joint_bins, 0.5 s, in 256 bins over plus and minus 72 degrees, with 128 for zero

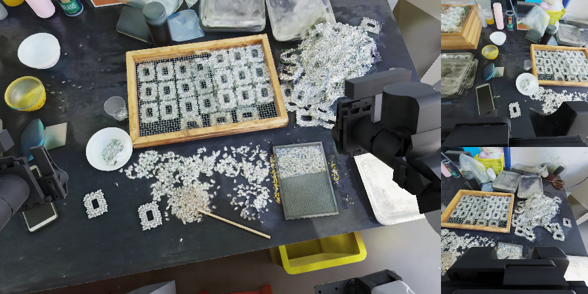R joints 4 71 70 -42 1 0, 328 -283 211, 72 4 -69, 6 -100 1, 22. L joints 1 73 70 -42 1 -2, 335 309 207, 71 0 -70, 3 -100 3, 73. Camera 144 -8 763, 34 -5 -94, -18 -98 -1

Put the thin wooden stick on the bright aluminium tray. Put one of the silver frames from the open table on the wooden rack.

169 135 117 129 128 125 110 122 141 111 140 118 111 252
